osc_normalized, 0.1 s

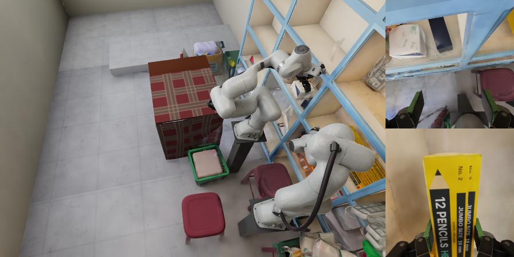R 436 47 101, 99 6 -14, 14 -1 99, 60. L 246 369 291, 48 4 -88, 0 -100 -4, 88. Camera -555 -489 1264, 5 53 -85, 100 -9 0

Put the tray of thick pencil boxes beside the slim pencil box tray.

[0.012, 0.002, -0.022, 0.000, 0.016, 0.001, 0.52, 0.000, 0.000, 0.000, 0.000, 0.000, 0.000, -1.00]
